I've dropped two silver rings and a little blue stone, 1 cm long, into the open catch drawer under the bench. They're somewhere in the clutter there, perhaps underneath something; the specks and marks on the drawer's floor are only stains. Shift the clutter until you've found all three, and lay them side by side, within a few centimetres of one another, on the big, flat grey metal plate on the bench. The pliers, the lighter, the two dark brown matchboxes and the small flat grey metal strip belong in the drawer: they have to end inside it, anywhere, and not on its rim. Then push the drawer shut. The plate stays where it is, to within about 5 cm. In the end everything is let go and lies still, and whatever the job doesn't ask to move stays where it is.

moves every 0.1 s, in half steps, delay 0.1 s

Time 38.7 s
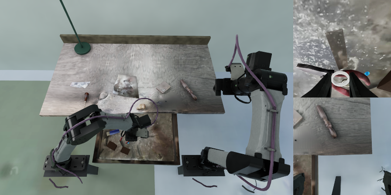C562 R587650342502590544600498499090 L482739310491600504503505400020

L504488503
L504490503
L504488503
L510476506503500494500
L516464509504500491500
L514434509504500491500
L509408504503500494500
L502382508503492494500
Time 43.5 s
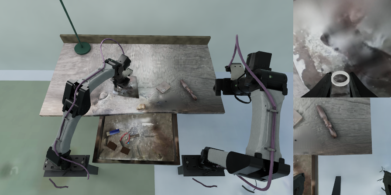C562 R587650342502590544600498499090 L467716385502599517588506453020

L498532501
L498532501
L497532499
L498532501
L498532501
L497532499
L497532499
L498532501
L498532501
L498532501
L498530501
L498532501
L498532501
L498530501
L498532501
L498532501
L498530501
L498530501
L498530501
L498532501
L498532501
L498528501
L498520501
L498518501
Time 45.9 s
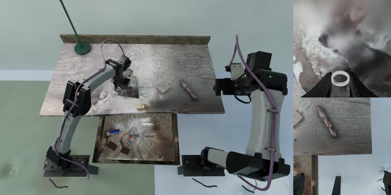C562 R587650342502590544600498499090 L467717385502599516588506453020

L498518501
L498518501
L497518499
L498518501
L498518501
L498518501
L498518501
L498518501
L498518501
L498518501
L497516499
L497512499
L497508499
L497506499
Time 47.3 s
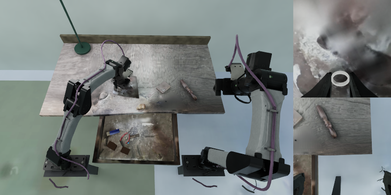C562 R587650342502590544600498499090 L467719385502599515588505453020

L497506499
L497506499500500500514
L499506498500500500512
L501506497500500500507
L504508495
L504508495
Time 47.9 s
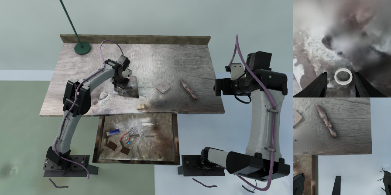C562 R587650342502590544600498499090 L466719386503599515589505454032

L504508495
L506480499504500498500
L509454504509500495500
L509424500509500495500
L509394495509500495500
L513388468504498495538
L516386444504498495538
L514402433503496496520
L519436417499500498500
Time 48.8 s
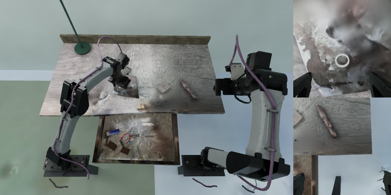C562 R587650342502590544600498499090 L465712384503599515590504456068

L520466414497500499500
L516484407496500500500
L516474441
L522464448506498494500
L523460445508498494500
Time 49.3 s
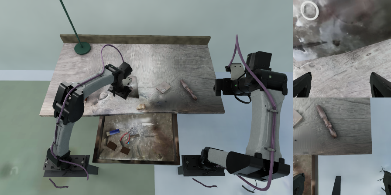C562 R587650342502590544600498499090 L466711365499600507590504456069

L522466422504500495500
L522464443504502495500
L523462445506502494500
L520464440506502494500
L517464421504502495500
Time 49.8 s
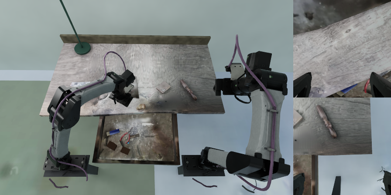C562 R587650342502590544600498499090 L469711353499600505589504455069

L522462414504506495500
L525462414504506495500
L521466416504506495500
L518470415503506496500
L517474414503506496500
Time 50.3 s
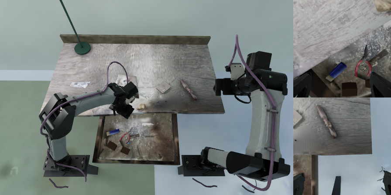C562 R587650342502590544600498499090 L471711334497600503587504452069

L518476415503506496500
L518492418503506496500
L516508424503506496500
L513520432503504496500
L515536451503500496500
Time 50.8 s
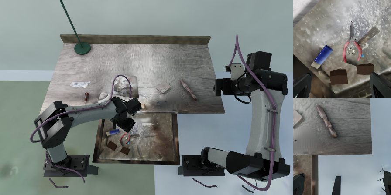C562 R587650342502590544600498499090 L473713318495600501585505447069

L516546471504494495500
L517558484504490495500
L513576491502488499500
L511582494502488499500
L511574499502488499500
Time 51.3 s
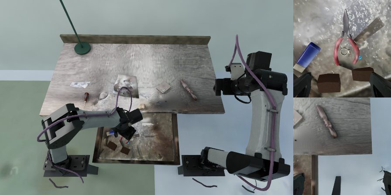C562 R587650342502590544600498499090 L473727310493600500586506450069

L513540500503492496500
L516530500504496495500
L513528500504500495500
L507534496
L502534495
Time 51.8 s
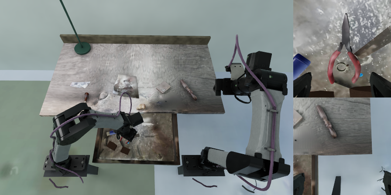C562 R587650342502590544600498499090 L474738311494600500589506455069

L504520495
L507512496
L504512495
L502514495
L499516494
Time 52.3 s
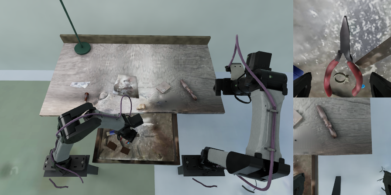C562 R587650342502590544600498499090 L474743311495600501589505455069

L501516493
L501514493
L501508493
L499502494
L499502494
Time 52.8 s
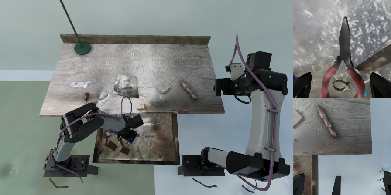C562 R587650342502590544600498499090 L474745311495600501589505455069

L499502494
L499502494
L499502494
L498502492
L498502492
L498502492501502502492
L498502492501502502492
L500502491498502501484
L500502491498502501484
L498502492499504503484
L498502492499504503484
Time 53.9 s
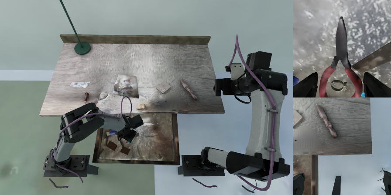C562 R587650342502590544600498499090 L474745311495600501589505455054

L498502492499504503492
L500502491498502501492
L506490494501504497492
L512480498502504495490
L516452496502506495490
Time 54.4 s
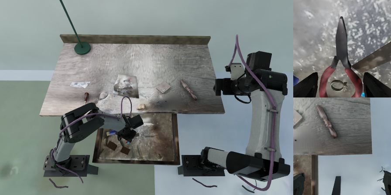C562 R587650342502590544600498499090 L474745311495600501589505455053

L521424493503510496490
L540420486503526496490
L558424481503542496490
L570450474502552499490
L564468468499558503490
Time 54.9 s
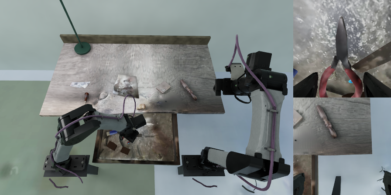C562 R587650342502590544600498499090 L480738310497600502584504446053

L561486465499558507490
L555498464498560510490
L557502463498560510490
L560498468499560507490
L545492478500546504490
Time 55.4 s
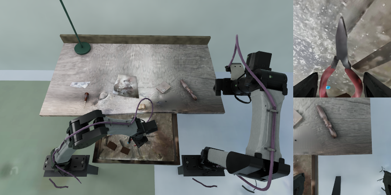C562 R587650342502590544600498499090 L492738304496600503565504424053

L533502480501540502490
L523510483500536504490
L526516484500534504490
L528514485501532502490
L521508489502524499490
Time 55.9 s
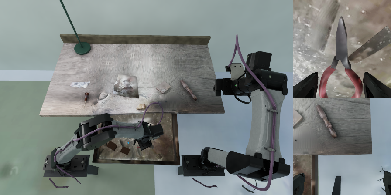C562 R587650342502590544600498499090 L499743301495600503545505411053

L517504493501518497490
L516504496501514497490
L516506496501514497490
L513508495501512497490
L516506496503512496490
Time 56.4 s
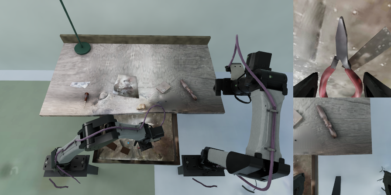C562 R587650342502590544600498499090 L500746300495600503539505408053

L513506495501510497490
L511504494502508499490
L508504494502508499490
L508504494502508499490
L508504494502508499490
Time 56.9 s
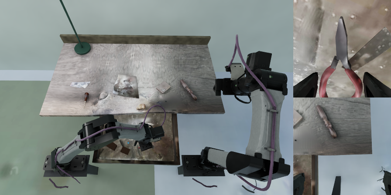C562 R587650342502590544600498499090 L501746300496600503537505407053

L506504494501508502490
L505504493501508502490
L503504494501506502490
L501504493
L501504493
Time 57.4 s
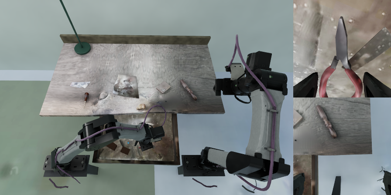C562 R587650342502590544600498499090 L502746301497600504536505407053

L501504493
L501504493
L501504493
L500504496
L496504497
L495504498
L493502499
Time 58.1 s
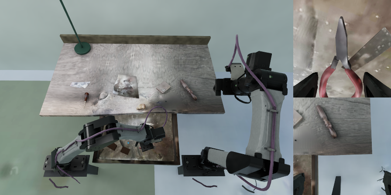C562 R587650342502590544600498499090 L503746300497600504535505406053

L493504499
L495502498499500503522
L495500498499500503522
L496498500498500501515
L496498500
L501488502499500498500
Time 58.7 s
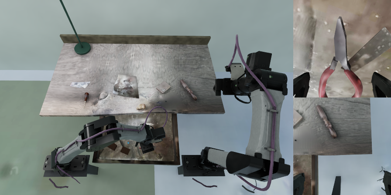C562 R587650342502590544600498499090 L503747300497600504534505406074

L506478503500500496500
L505446504
L504416503
L494396506501516497492
L491380509501532497492
L468390517501544497484
L441412525500548500484
L439440521500538500484
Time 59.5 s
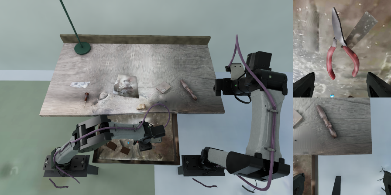C562 R587650342502590544600498499090 L499735299496600505518505402057

L431458528499536503484
L432466530499538498484
L440466528500534496487
L441466534502536492493
L447468537503538489500
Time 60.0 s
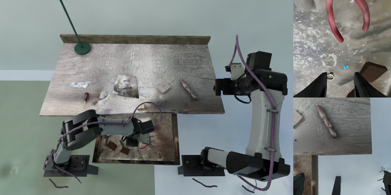C562 R587650342502590544600498499090 L483734302490599503495502400031

L448472534503536489500
L462486531503534489500
L478496527503532489500
L487502523503530489500
L491500521504524491500
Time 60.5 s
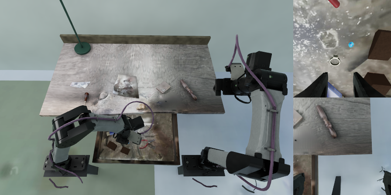C562 R587650342502590544600498499090 L472736305491600503475500403029

L496494518504516491500
L501494515504510491500
L503496514503504494500
L500500513503500494500
L498506513
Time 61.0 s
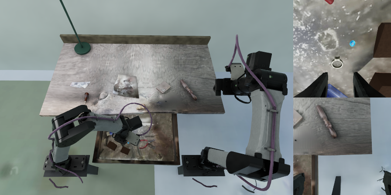C562 R587650342502590544600498499090 L471738307494600504465502407029

L494510510
L493512508
L494504510
L496498509
L497492511
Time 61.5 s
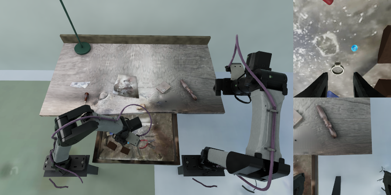C562 R587650342502590544600498499090 L471741307494600505464503407029

L494492510
L493492508
L493492508
L493492508
L493492508
L493492508
L493492508
L493492508
L494492506
L497490504
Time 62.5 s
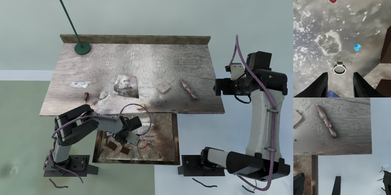C562 R587650342502590544600498499090 L471741308495600505465503406029

L501490502
L504490503
L504488503
L504488503
L504488503
L504488503
L504488503
L504488503
L504488503
L504488503
L504492503
L501496502
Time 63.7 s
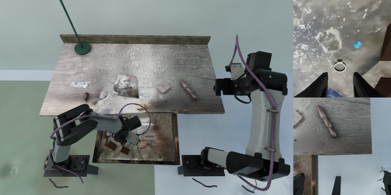C562 R587650342502590544600498499090 L471741308495600505466503406029

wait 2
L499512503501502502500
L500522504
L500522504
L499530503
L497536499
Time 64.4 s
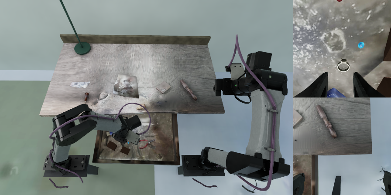C562 R587650342502590544600498499090 L471740309496600506465505406029

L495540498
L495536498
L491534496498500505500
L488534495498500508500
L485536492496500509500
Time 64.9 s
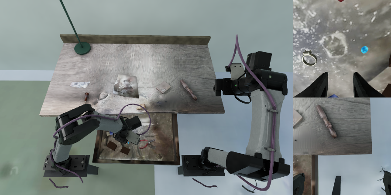C562 R587650342502590544600498499090 L471743309496600507465505406029

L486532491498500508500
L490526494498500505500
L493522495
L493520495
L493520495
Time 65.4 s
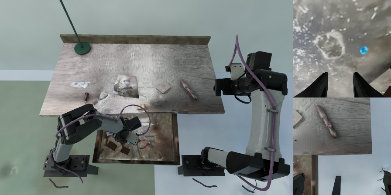C562 R587650342502590544600498499090 L470745309495600506465504406029

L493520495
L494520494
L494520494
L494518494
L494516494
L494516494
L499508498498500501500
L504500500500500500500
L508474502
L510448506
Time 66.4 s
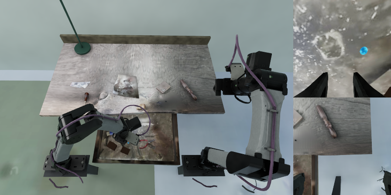C562 R587650342502590544600498499090 L470745309494600506465504406029

L527438522501486497500
L550438539502472495500
L561462551500460496500
L552486547497456499500
L528510528494464506500
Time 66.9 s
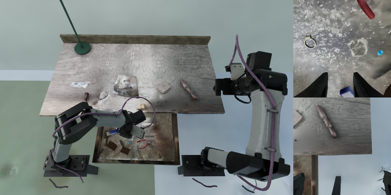C562 R587650342502590544600498499090 L478736315498600508473507404029

L512524514493468508500
L511520512493472508500
L518516517496476505500
L521512518496478502500
L513512511496482502500
